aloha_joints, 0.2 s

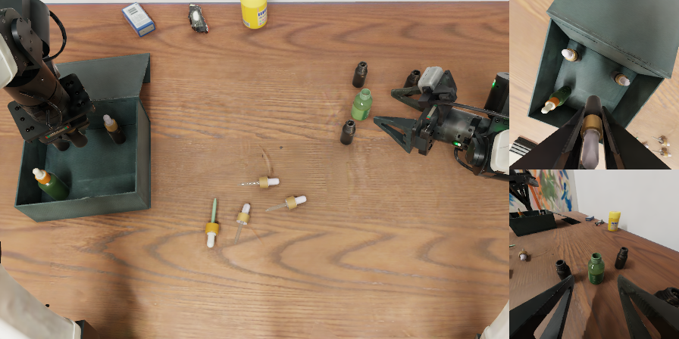R joints -12 126 54 36 -66 -34, 448 -183 63, 50 83 -24, 85 -52 0, 61. L joints 12 102 80 -59 -4 -23, 351 333 125, 12 10 -99, 57 -82 -1, 22. Camera 6 -4 711, 44 7 -90, 5 -100 -5
[0.205, 1.789, 1.388, -1.025, -0.072, -0.397, 0.24, -0.202, 2.208, 0.950, 0.633, -1.154, -0.592, 0.67]

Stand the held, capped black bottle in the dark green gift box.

[0.209, 1.788, 1.382, -1.010, -0.068, -0.382, 0.11, -0.185, 2.239, 0.965, 0.649, -1.131, -0.566, 0.68]
